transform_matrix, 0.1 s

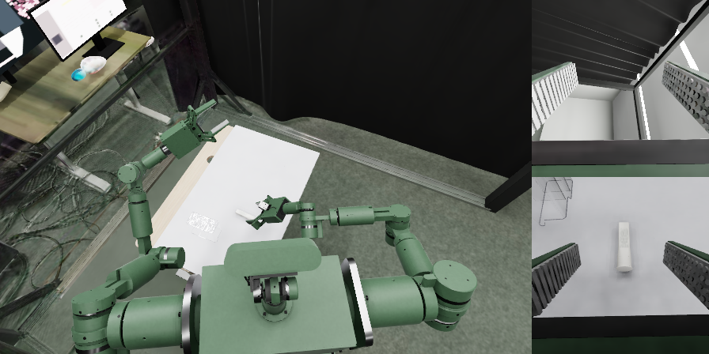R 458 47 85, 34 57 -75, 86 -51 0, 84. L 625 116 531, 43 -86 27, 13 36 92, 84. Camera -113 14 1265, 54 -3 -84, -8 -100 -2
right matrix: 0.381 0.861 0.336 0.458 0.650 -0.508 0.565 0.047 0.657 0.002 -0.754 0.085; gripper: 0.084
left matrix: 0.892 0.132 0.433 0.625 0.365 0.357 -0.860 0.116 -0.268 0.925 0.270 0.531; gripper: 0.084

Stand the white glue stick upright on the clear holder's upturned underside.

right matrix: 0.393 0.857 0.333 0.461 0.654 -0.515 0.554 0.038 0.646 0.000 -0.763 0.082; gripper: 0.085
left matrix: 0.891 0.132 0.434 0.625 0.365 0.358 -0.859 0.116 -0.268 0.925 0.271 0.531; gripper: 0.085
